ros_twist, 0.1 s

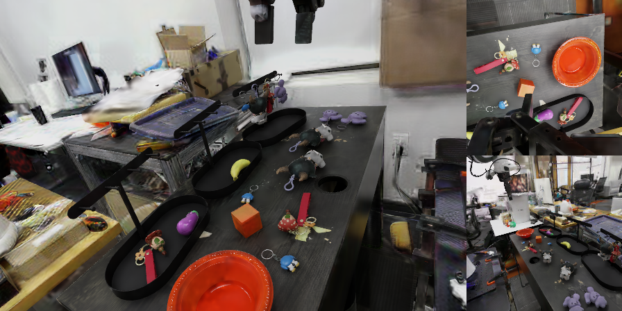R 386 192 392, 10 21 -97, 15 96 23, 88. Camera 243 539 449, 54 -70 -46, -84 -50 -22

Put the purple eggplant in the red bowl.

twist: {linear: {x: 0.163, y: 0.008, z: -0.175}, angular: {x: -0.11, y: -0.08, z: 0.00}}
gripper: {position: 0.088}
